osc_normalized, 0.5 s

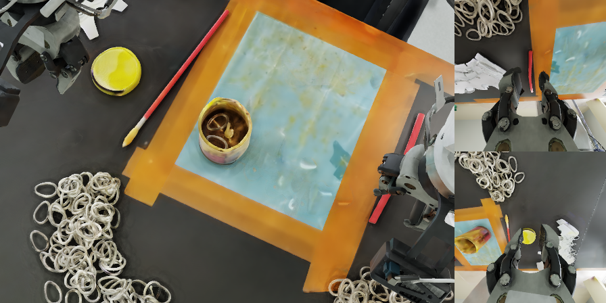R 430 -232 102, 30 2 -95, 0 -100 -2, 33. L 333 186 68, 2 0 -100, 3 -100 0, 32. Camera 538 39 643, -24 -10 -96, -51 86 4

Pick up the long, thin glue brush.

[-0.001, 0.012, -0.014, 0.003, 0.022, -0.005, 0.47, -0.007, -0.012, -0.024, -0.002, 0.003, 0.000, 0.46]
